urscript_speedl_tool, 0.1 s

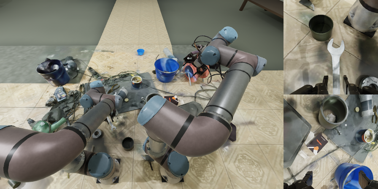R 319 532 651, -23 92 33, -71 -39 59, 87. L -236 832 422, 15 92 -35, -84 -7 -53, 30. Camera 948, 0 77 63, 100 0 0

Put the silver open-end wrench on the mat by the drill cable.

speedl(in_tool([0.000, 0.000, 0.000, 0.00, 0.00, 0.00]), a=5) # right
rq_move(2) # right
speedl(in_tool([-0.030, 0.100, -0.127, -0.10, 0.44, -0.11]), a=5) # left
rq_move(255) # left
